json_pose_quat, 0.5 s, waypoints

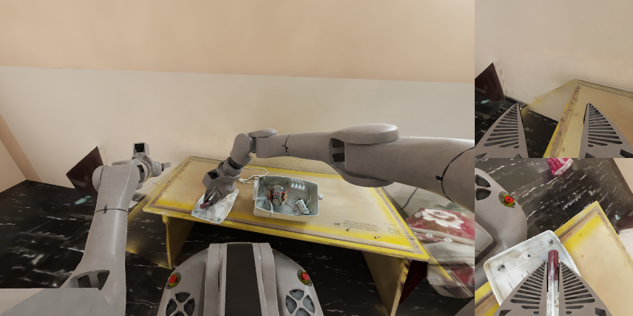R 358 126 52, 14 46 -88, 72 56 41, 19. L 492 372 151, 87 17 -46, 19 -98 0, 119. Base. Camera -246 25 607, 87 -3 -49, -2 -100 1
{"right": {"position": [0.358, 0.126, 0.052], "rotation": [0.033, -0.401, -0.882, -0.247], "gripper": 0.019}, "left": {"position": [0.492, 0.372, 0.151], "rotation": [0.048, -0.850, -0.082, -0.519], "gripper": 0.119}, "base": [0.000, 0.000, 0.000]}

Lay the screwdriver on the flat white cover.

{"right": {"position": [0.357, 0.126, 0.050], "rotation": [0.033, -0.398, -0.883, -0.246], "gripper": 0.000}, "base": [0.000, 0.000, -0.001]}
